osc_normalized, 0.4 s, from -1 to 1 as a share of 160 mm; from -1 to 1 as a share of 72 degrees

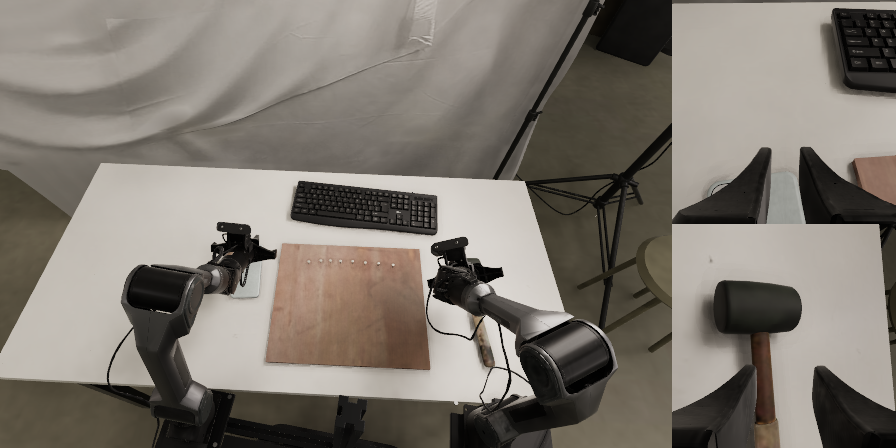R 321 -297 120, 48 -45 -75, -2 -86 51, 31. L 418 255 79, 82 -7 -57, -8 -100 0, 16. Camera -104 15 946, 56 2 -83, 5 -100 1

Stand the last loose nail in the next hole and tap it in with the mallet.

[-0.004, -0.001, -0.002, 0.000, 0.000, 0.000, 0.36, 0.000, 0.000, 0.000, 0.000, 0.000, 0.000, 0.68]
